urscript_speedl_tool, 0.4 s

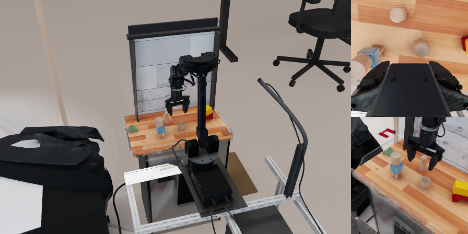R 9 741 1069, 0 100 -5, 92 2 39, 55. Camera 839, 0 59 81, 100 0 0

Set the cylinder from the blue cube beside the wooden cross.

speedl(in_tool([-0.006, -0.113, -0.023, 0.00, 0.00, -0.01]), a=5)
rq_move(1)
